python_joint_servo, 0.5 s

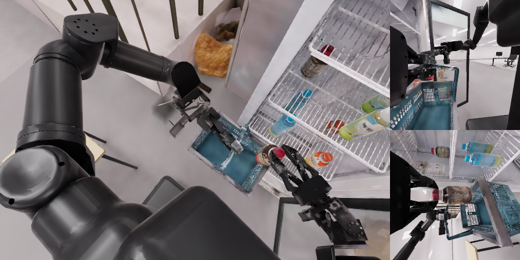R joints 1 -59 21 -128 136 -14 -24, 386 -61 341, 39 89 -26, -92 40 0, 36. L joints 99 125 65 -94 -50 -39 40, 324 42 302, -10 -98 -18, 2 18 -98, 15. Camera 123 51 937, 24 20 -95, 64 -77 0
right.servo_j([0.013, -1.023, 0.375, -2.229, 2.378, -0.242, -0.422])
right.gripper.move(0.036)
left.servo_j([1.734, 2.182, 1.127, -1.648, -0.866, -0.672, 0.693])
left.gripper.move(0.015)

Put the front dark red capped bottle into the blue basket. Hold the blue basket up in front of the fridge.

right.servo_j([-0.005, -1.014, 0.396, -2.208, 2.388, -0.226, -0.462])
right.gripper.move(0.000)
left.servo_j([1.722, 2.247, 1.129, -1.581, -0.877, -0.715, 0.725])
left.gripper.move(0.000)
